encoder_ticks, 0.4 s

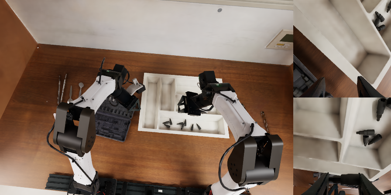R joints 10 108 82 -56 -29 93, 362 -105 117, 4 50 -87, -99 -12 -11, 34. L joints -10 115 86 -62 32 29, 356 102 91, -11 -53 -84, -58 -65 49, 36. Camera 58 35 845, 43 3 -90, 10 -99 2
2162,3272,2979,1411,1721,3102,34,1936,3355,3031,1344,2413,2381,36

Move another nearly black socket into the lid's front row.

2194,3330,3043,1403,1554,3100,28,1933,3251,2942,1490,2540,2098,36
